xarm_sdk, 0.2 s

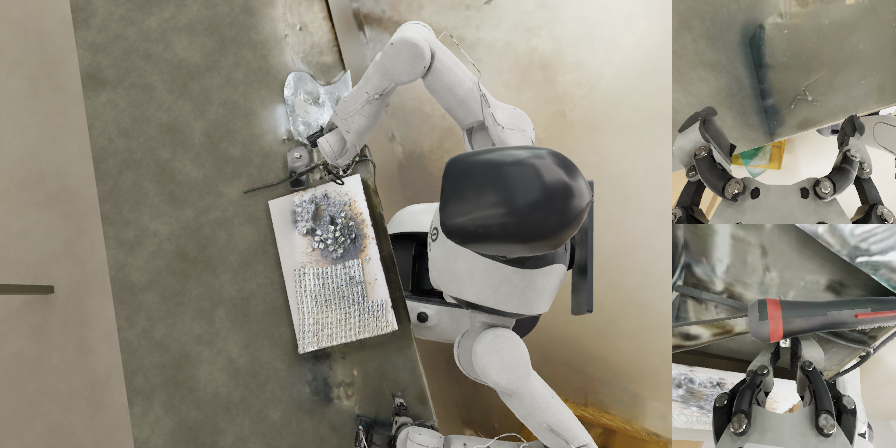R 373 -240 12, 0 1 -100, -77 -64 -1, 11. L 143 482 106, 17 -1 -98, -4 -100 0, 120. Camera 326 157 1356, 3 -16 -99, -99 -12 -1
right.set_servo_cartesian([373.4, -240.0, 11.5, -179.7, 0.2, -50.3])
right.set_gripper_position(80)
left.set_servo_cartesian([142.5, 481.9, 106.4, -180.0, -10.1, -2.1])
left.set_gripper_position(850)

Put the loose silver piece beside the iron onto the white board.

right.set_gripper_position(57)
left.set_servo_cartesian([141.8, 481.4, 104.7, -180.5, -9.3, -0.6])
left.set_gripper_position(565)
